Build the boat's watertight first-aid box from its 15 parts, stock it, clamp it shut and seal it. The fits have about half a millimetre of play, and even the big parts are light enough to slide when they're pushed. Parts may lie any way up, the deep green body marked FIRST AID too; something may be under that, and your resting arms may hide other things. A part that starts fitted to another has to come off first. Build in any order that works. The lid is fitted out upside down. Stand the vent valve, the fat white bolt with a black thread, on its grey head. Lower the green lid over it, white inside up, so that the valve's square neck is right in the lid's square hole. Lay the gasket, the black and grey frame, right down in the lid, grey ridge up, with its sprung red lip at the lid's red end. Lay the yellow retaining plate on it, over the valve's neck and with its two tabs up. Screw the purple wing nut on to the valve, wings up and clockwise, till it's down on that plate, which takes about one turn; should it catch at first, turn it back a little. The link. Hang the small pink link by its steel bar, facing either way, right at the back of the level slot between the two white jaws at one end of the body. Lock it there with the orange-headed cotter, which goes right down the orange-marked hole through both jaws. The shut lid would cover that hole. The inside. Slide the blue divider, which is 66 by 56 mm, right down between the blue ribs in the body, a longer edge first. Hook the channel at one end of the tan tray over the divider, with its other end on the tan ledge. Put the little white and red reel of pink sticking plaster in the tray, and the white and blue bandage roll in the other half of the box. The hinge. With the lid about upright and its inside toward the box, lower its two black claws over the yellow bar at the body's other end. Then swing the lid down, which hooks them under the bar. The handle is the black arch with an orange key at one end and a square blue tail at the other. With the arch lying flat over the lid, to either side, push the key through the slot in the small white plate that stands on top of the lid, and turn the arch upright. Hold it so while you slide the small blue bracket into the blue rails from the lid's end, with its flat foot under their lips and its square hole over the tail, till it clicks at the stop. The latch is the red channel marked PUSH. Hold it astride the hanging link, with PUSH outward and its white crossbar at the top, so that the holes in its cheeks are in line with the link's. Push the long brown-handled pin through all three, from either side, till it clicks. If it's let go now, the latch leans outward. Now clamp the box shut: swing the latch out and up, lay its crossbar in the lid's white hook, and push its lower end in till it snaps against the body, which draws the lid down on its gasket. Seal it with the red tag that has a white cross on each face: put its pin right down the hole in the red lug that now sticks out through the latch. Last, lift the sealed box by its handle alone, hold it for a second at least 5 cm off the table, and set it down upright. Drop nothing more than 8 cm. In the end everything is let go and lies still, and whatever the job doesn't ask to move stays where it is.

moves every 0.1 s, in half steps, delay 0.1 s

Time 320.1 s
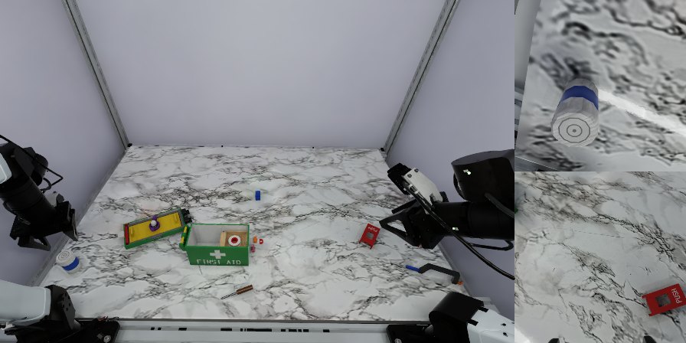C541 R573609335457570557579499561044 L384639338502600500590498544056

L477506489501488503500
L478506490501490503500
L485502490501492503500
L489502490
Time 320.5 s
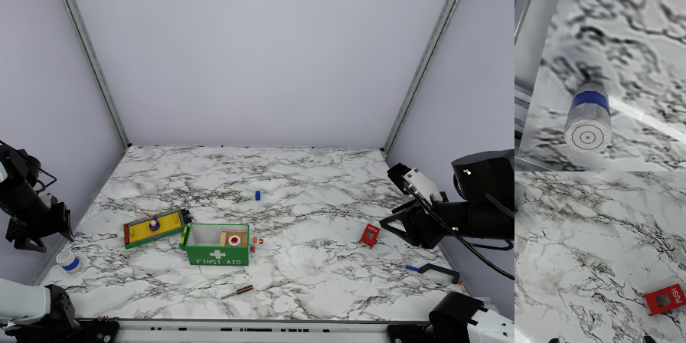C541 R573609335457570557579499561044 L381640338502600500588498548056

L494500490
L494500490
L494498490
L494498490
L494498490
